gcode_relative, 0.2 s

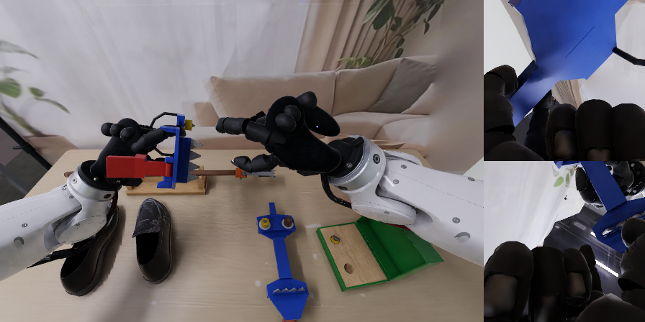R 399 6 420, 4 91 -41, -30 -38 -87, 38, tips -19 -126 203, 2 -175 207, -4 -124 119, -5 -129 104, 21 -117 96. L 469 114 357, 17 -95 -28, 49 -16 85, 28, tips -18 138 204, 4 168 192, -4 128 108, 4 136 94, 15 128 80. Camera 161 -10 622, 70 1 -72, 0 -100 -1

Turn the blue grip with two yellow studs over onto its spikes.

T1 G91 G1 X-14.0 Y7.4 Z1.5 A-6.3 B-5.4 C1.6 S39.7
T2 G91 G1 X-3.9 Y20.3 Z0.4 A7.7 B0.2 C-1.6 S0.0
